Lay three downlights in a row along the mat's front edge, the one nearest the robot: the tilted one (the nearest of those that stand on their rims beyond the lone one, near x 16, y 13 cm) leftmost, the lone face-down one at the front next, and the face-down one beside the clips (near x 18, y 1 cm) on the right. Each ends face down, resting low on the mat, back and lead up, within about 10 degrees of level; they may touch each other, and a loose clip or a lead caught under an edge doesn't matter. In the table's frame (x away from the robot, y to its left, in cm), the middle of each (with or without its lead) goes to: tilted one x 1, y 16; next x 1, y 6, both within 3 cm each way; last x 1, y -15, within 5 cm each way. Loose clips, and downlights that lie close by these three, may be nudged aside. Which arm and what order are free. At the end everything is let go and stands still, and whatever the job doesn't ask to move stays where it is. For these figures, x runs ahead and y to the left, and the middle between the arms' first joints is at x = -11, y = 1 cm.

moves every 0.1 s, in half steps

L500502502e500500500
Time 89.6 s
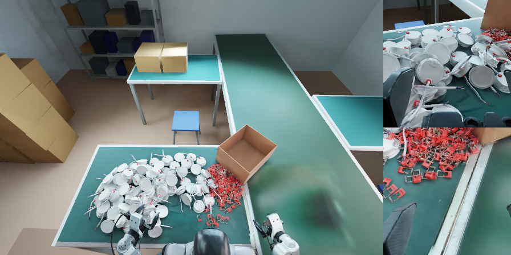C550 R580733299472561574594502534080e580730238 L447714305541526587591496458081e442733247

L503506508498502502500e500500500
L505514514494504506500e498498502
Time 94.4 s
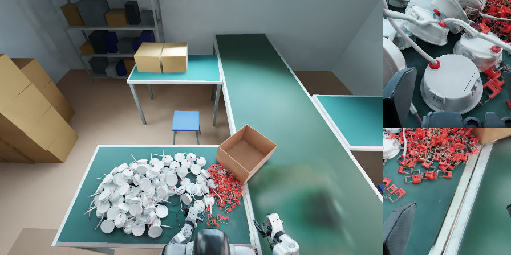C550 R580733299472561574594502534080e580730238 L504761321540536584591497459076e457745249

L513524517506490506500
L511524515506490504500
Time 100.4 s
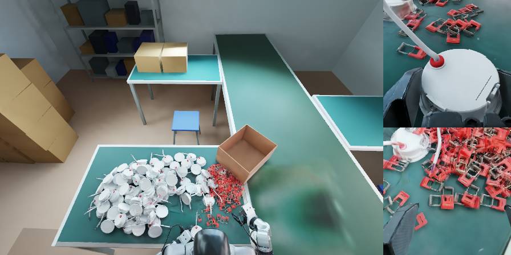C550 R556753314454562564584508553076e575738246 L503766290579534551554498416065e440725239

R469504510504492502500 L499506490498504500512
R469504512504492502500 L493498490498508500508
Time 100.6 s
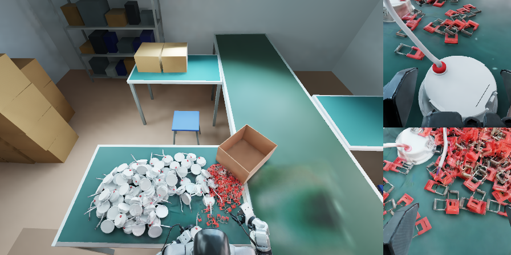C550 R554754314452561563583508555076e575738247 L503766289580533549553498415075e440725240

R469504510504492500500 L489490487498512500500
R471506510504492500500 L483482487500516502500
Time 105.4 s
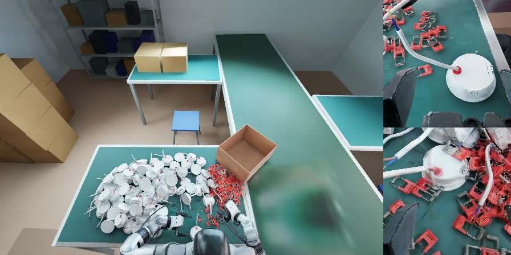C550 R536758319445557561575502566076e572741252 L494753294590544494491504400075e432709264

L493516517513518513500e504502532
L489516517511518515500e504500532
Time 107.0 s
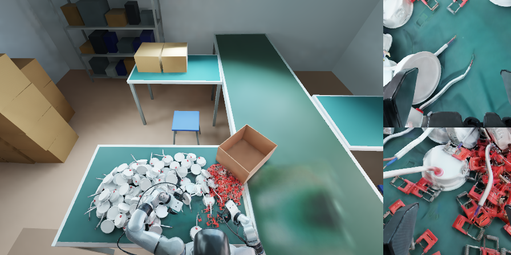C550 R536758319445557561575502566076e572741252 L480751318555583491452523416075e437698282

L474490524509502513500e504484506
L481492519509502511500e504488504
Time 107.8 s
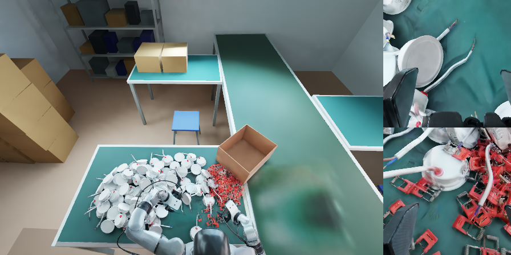C550 R536758319445557561575502566076e572741252 L477750320550586494450523416075e437696282

L500496506
L498498506
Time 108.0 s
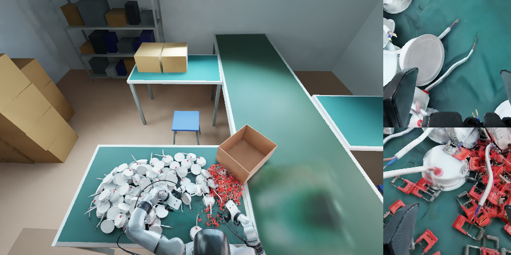C550 R536758319445557561575502566076e572741252 L477750320550586494450524416075e438696282

L500498504
hold
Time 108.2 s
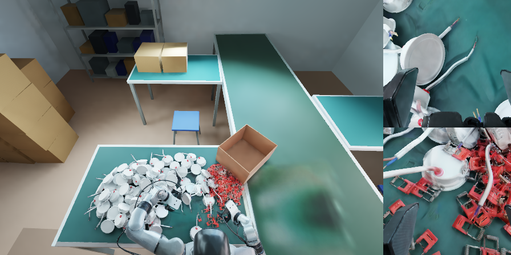C550 R536758319445557561575502566076e572741252 L476750321550586495450524417075e438696282

hold
hold
hold
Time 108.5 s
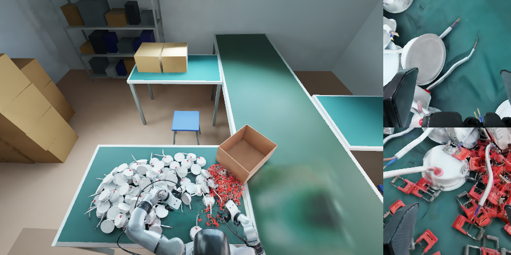C550 R536758319445557561575502566076e572741252 L477750321550586495450524417075e438696283

R490502501 L507500508498502506473
R480502501 L511502515497504512473
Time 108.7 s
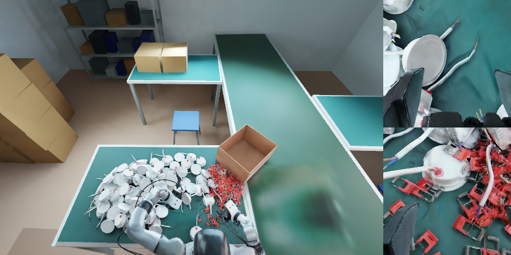C550 R536758319445557561575502566076e571741252 L478750321549587494448523418056e438696284

R472504502 L511504521497504516485
R468506500502500502500 L506504524497504518500
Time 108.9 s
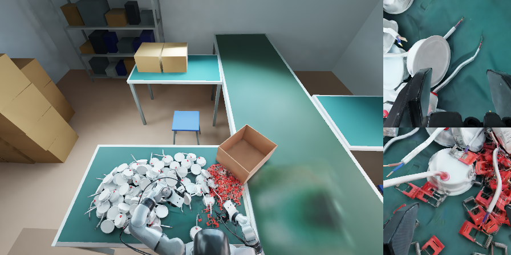C550 R533758319444557561575502566076e570742253 L479750323544589492445520419049e440696287

R468512502506500504500 L506504526497504518500
R468512506510498505500 L508504526497502516500
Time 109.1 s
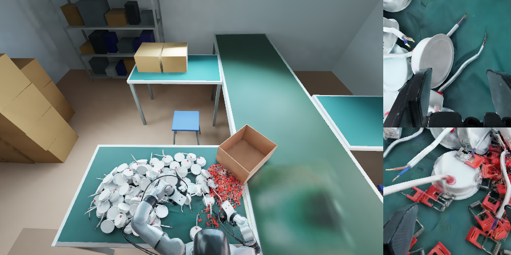C550 R530759319444555562575502567076e569743252 L480750325540591490443516420049e442696290

R473516510510498505500 L508504526499502516500
R475518512510498505500 L506504526499502518500
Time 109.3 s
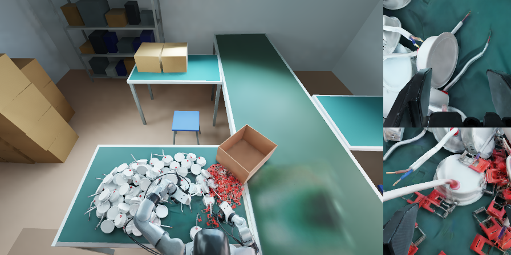C550 R528760320443552563574500567076e568743252 L482751327536593489441513421049e444697293

R473518514510498505500 L508504526499502518500
R473516514512500503500 L506506524499502520500
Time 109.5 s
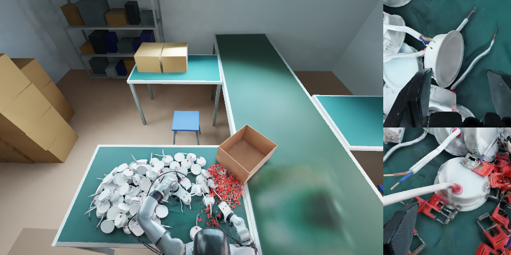C550 R527762321442550564574499567076e567744251 L483751329531594488439510422049e447697295

R473514516510502503500 L508508524499502520500
R473510518510502501500 L506510524499502522500
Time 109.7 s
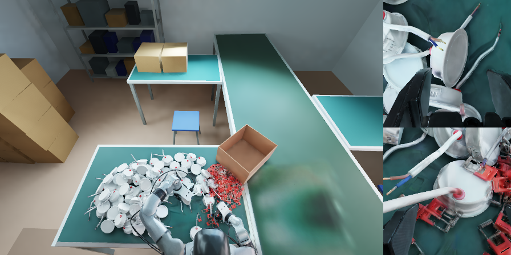C550 R525763323442547566574497567076e566744251 L484752331525596488437506423049e450697298

R473510520508504501500 L503512522500504526500
R473508522506504502500 L503514520500504528500
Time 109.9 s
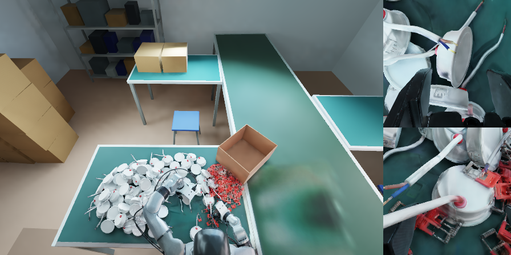C550 R523764325443546568575495566076e564745252 L486753333518597487435502424049e453697301

R475510522 L497520518498504532500
R478510524502504502500 L495522516498506534500
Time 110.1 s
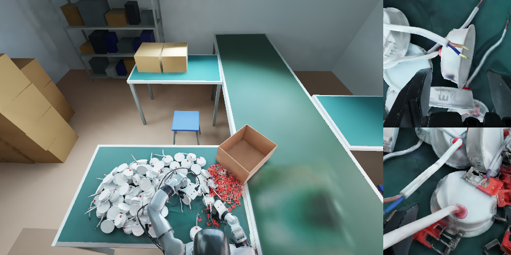C550 R521764327444545569576495565076e563746254 L487755334509599485433495426049e457698303

R479514521 L491524513498506534500
R479516521498502506500 L487524511498504532500
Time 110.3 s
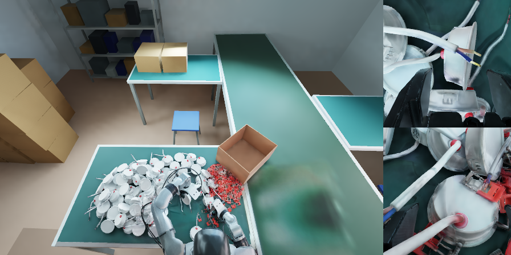C550 R520766329444545570577495564076e561746255 L487757334499599484431488429049e461699305

R483516521496500506500 L487520509498502528500e541498515
R485516519495500508500 L486518507496502524500e539496513
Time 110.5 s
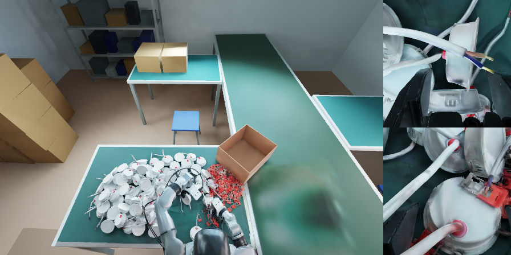C550 R519767331444545570577496564076e560746257 L486759335490598484431482430049e465699307

R491514517495500508500 L488514505495500518500
R491512513495500508500 L492512503495498512500
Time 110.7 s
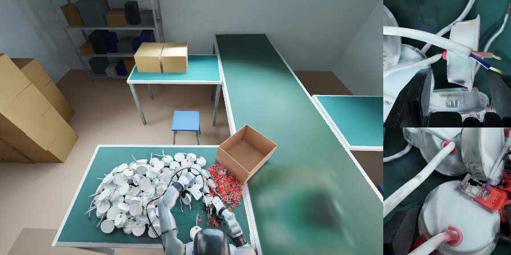C550 R519767332443543570577497564075e560747258 L486760335486597482431477431048e468699307

R492512507494500506500 L492510501499498508491
R494512502494502502500 L492510501498498504492
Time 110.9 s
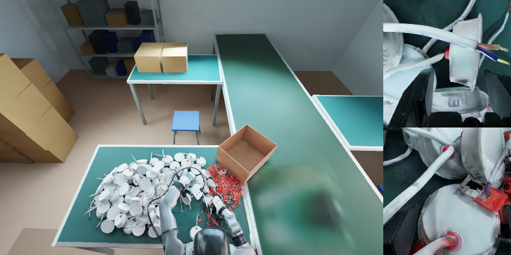C550 R519767333442542570576498565074e560747259 L487760336485597482431476431042e469699308

R496512500494502502500 L490508499
R496512500494502500500 L490508497
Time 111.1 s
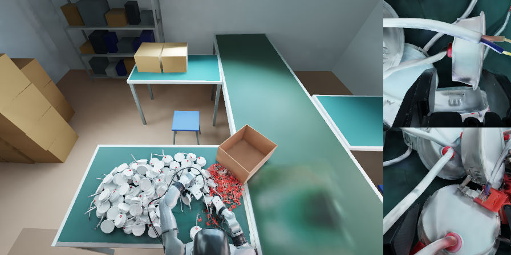C550 R519767333442542570576498565074e560747259 L486760336484597482431476431040e469699308

R496512498 L492508497
R496512498494502500500 L492508497
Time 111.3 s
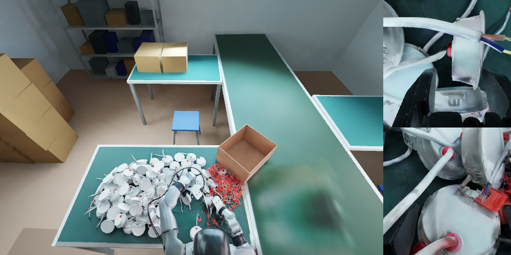C550 R519767333442542570576498565074e560747259 L486760336485597482431476431040e469699308

R496512498494502500476 L492508497498498504471
R496512498494502500476 L494506496498498504471
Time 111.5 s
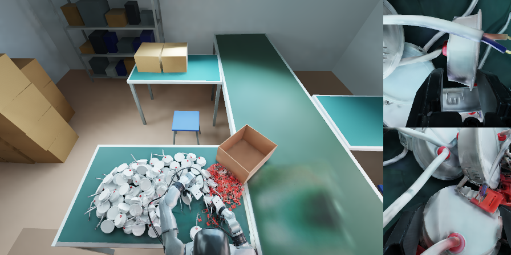C550 R519767334443542571577498564064e559747259 L486760336484597482432476431026e469699308

R496512494494500500486 L496504496498500502484
R496512496494500500488 L496502498500500502487
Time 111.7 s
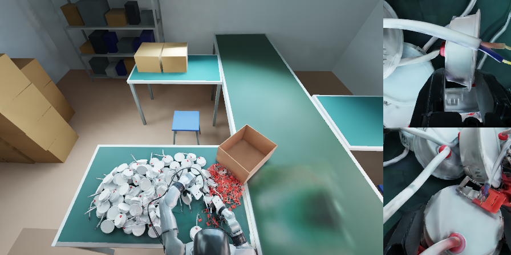C550 R519767334443542570577498564063e559747259 L486761336484597482432476431024e469699308

R496510496494500500488 L498502498500500502487
R498510496496500500488 L498502498500500502487
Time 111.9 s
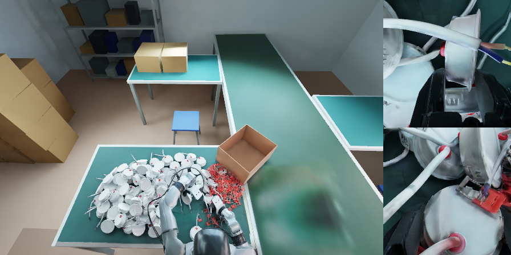C550 R519767334443542570577499564063e559747259 L486761336484597482432476431024e469699308

R498506498486500501490 L496500498500500498490
R498504500476500502490 L496498496
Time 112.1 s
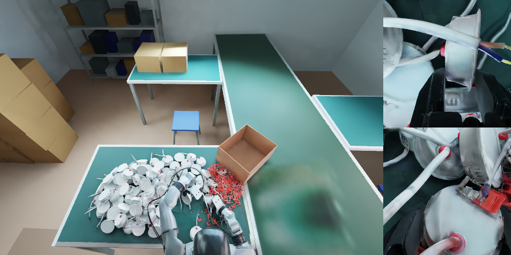C550 R518767334442544569577500564063e559747260 L486761336484597482432476430024e469699308

R498504502468500502490 L496496496502500494490
R498504502468502502490 L496494494502500494490
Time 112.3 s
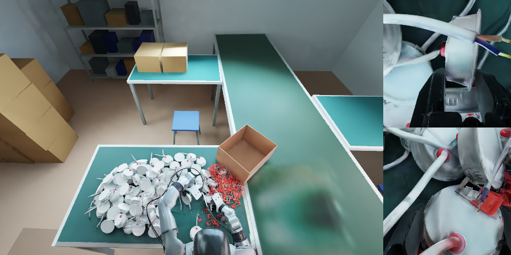C550 R518767334442549565576506564063e559746264 L485761336486597483432478430024e467699307

R500504500476502502490 L498492494502500494490e488478495
R502506500482502501490 L500490496503500492490e490476495
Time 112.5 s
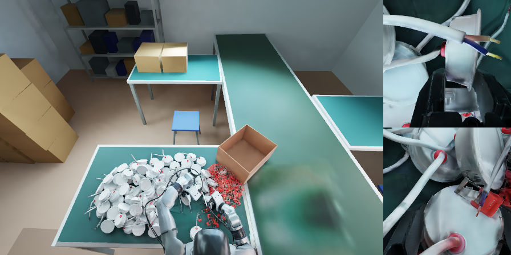C550 R518766335441553562576510564063e559746266 L484761335486597482432478430024e466698307

R503506490488502501490 L502490498505500490490
R503504480490504499490 L504486500507500489490
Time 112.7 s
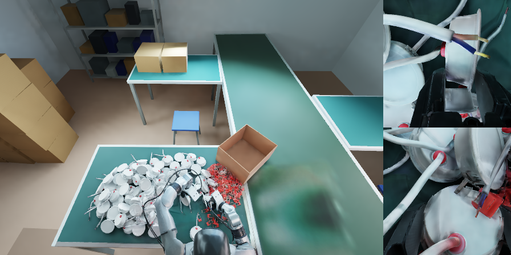C550 R518766334442554561577512563063e558746267 L483760334489598483432480430024e465696306

R506502470496504498490 L506486502507500489490
R506502464502502500490 L506484504507500489490
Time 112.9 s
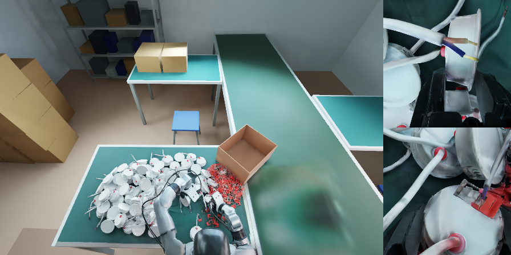C550 R519766332443554562578512562063e558746265 L483760333491598483431482430024e463695306

R502502472 L507484508507500491490
R505498478508500497490 L509484507508500493490
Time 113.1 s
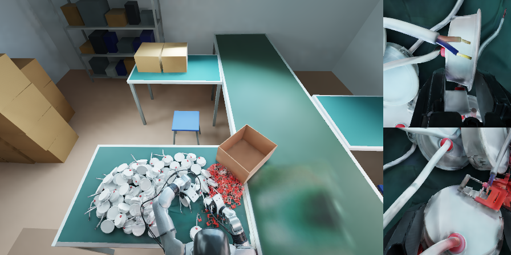C550 R519766330443553562578513561063e559747261 L483760333492598484431483430024e462695305

R507496480510500497490 L509484507508500493490
R507494482512500497490 L507482510508500493490
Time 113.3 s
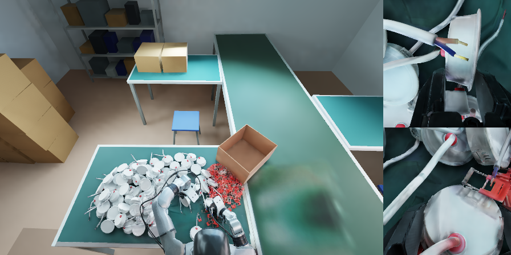C550 R519766327443552563578511561063e559747259 L483760332493599484431484429024e462694305

R507492485514500497490 L507482510508500493490
R507490487514498497490 L509482511506500496490
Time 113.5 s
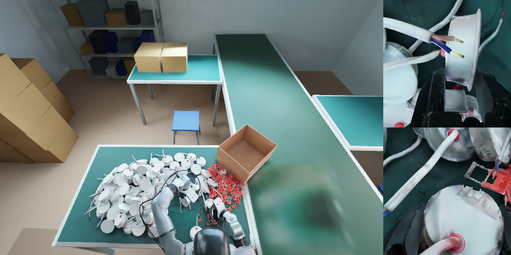C550 R520766326443551565578509562063e560747256 L483759332494599485431485429024e461694305

R507488487514498499490 L509482511506500496490
R505488490514498499490 L509482511506500498490
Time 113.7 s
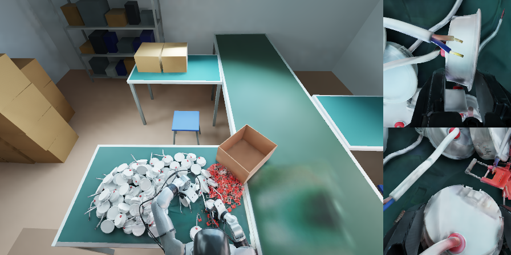C550 R521766325443549566578507562063e560746254 L483759333493599485431485429024e461694305

R502490494510498499490 L511482511506500496490
R502490494508498499490 L511484509506500496490
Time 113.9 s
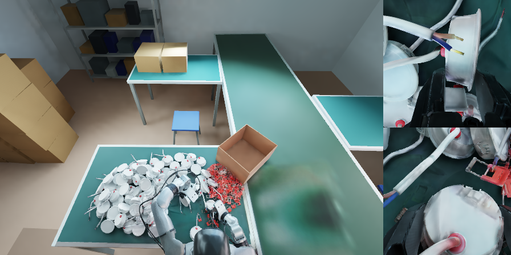C550 R521766324443548567578506562063e561746252 L483759333493599485431485429024e461694305

R504488494508500499490 L509484509506500496490
R503488492508500499490 L509482509506500496490
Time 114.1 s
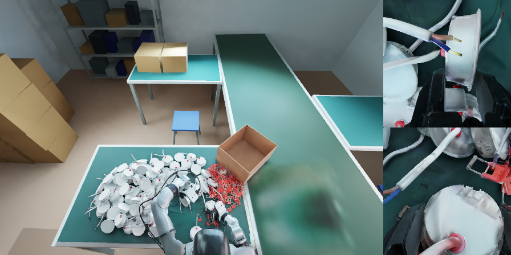C550 R521766323444548567578506562063e561746251 L483758333493599486431485429024e461694305

R504488494508500499490 L509482511506500496490
R504488494508498499490 L509486507
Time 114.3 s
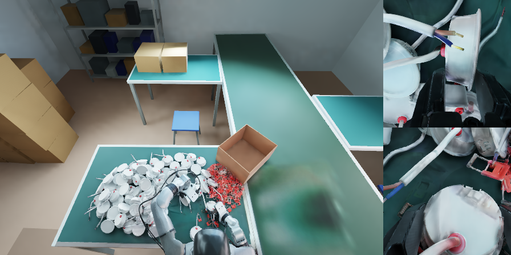C550 R522766323444547568579505562063e561746250 L483758333494599486431486429024e461693304

R502486496508498499490 L508488505
R502486496508498499490 L508488505
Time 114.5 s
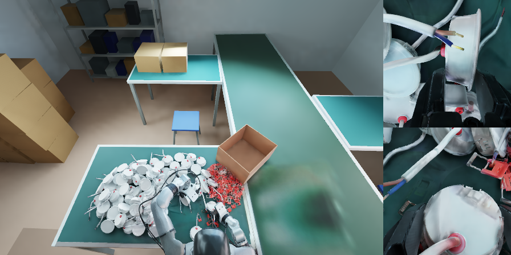C550 R522766322444547568579505562063e562746249 L483758333494599486431486429024e461693304

R500484500506498500490 L508488505
R500482502506498500490 L506488506
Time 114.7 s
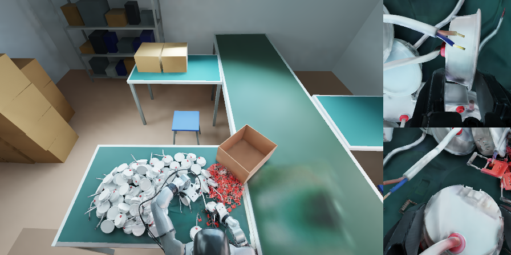C550 R522765322444547568578504562063e562746249 L483757333494599487431487429024e461693304

R500480502506498500490 L504490506
R500480502506500500490 L504494502
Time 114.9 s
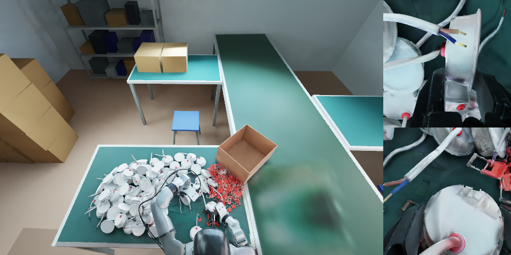C550 R522765322444547568578504562063e562746249 L484756334495599487431487429024e461693304

R500478502506500500490 L502496502
R500480504506500500490 L502496502
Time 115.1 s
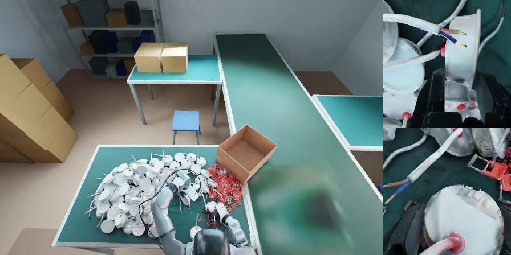C550 R522764321444548568578504562063e562746249 L484756334495599487431487429024e461692304

R498478504506500502490 L502496502e508490501
R500482504506500502490 L502496502e508490501
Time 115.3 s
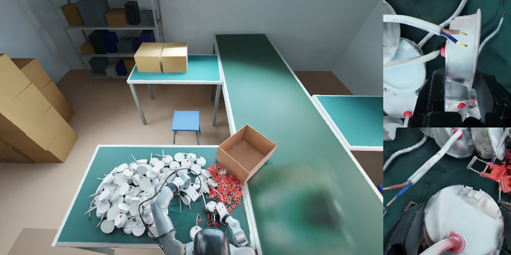C550 R522764322444548568578504562063e562746250 L484755334495599488431488429024e461692304

R500484504506500502490
R498486504506498502490 L498504498
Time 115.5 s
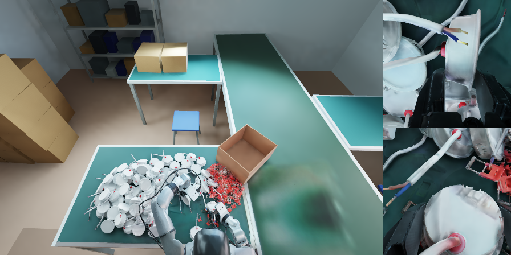C550 R523764322444548568579504562063e562746250 L484755334495599488431488429024e462691304

R498486504506498502490
R498486504506500502490
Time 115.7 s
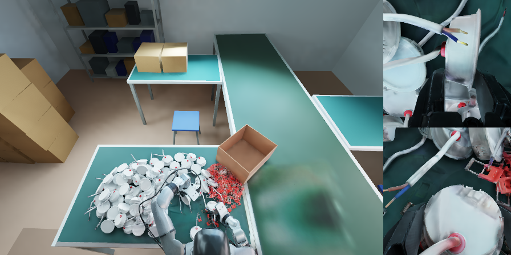C550 R523763322444547568579503562063e562746250 L484755334495599488431488429024e462691304

R498488502
R500492502
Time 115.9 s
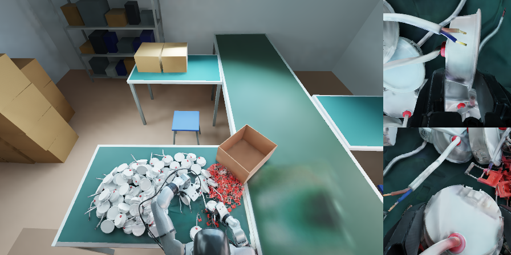C550 R522762322444546569578503562063e562746250 L484756334495599487431487429024e462691304

hold
hold
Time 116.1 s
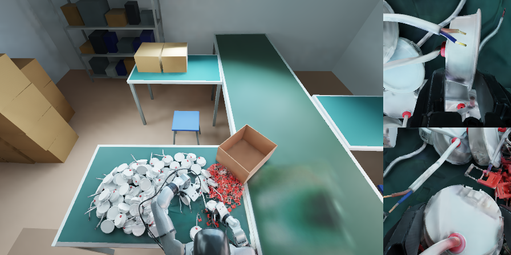C550 R522762322444545569578503562063e562745250 L484756334495599487431487429024e462691304

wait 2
R505500492 L498498496505500486490
R511500483 L495498490510500469490
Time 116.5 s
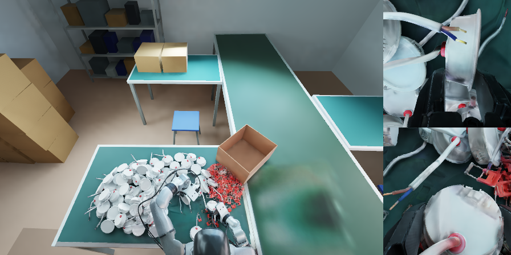C550 R523762321444546569579503562063e562745249 L483755334500599489431492428024e459691303

R515500479 L495498482515502461490
R515498479 L501500478517504459490
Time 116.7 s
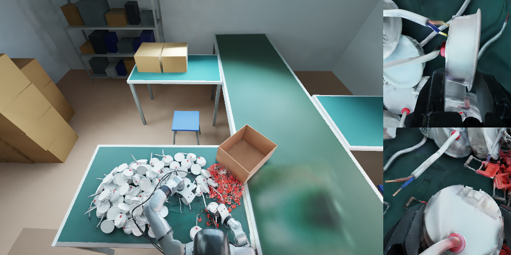C550 R525762319444546569579503562063e563744246 L482755332513599494432505426024e453690299

R517496479 L500502476519504461490
R517496479504498502490 L500504474519504461490
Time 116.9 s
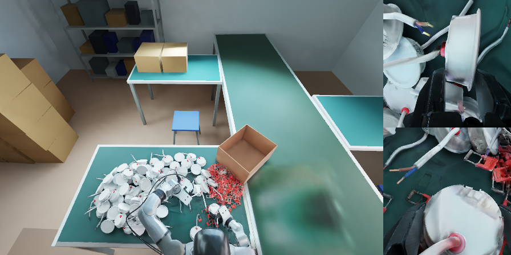C550 R526762317444546569579503562063e564743244 L482755331525597500434517427024e448691295

R517496479 L504504472524504462490
R517496481 L506504470526502462490
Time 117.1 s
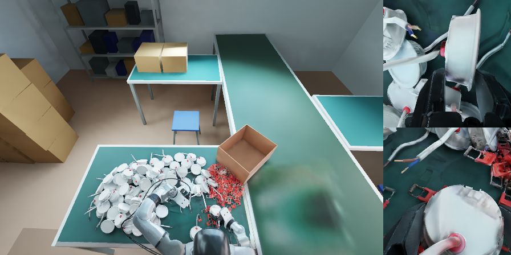C550 R528762315444545569578502562063e565742241 L481755329537593508438531428024e443691290

R517498481 L510504465526502466490
R517496481 L510506463524500468490
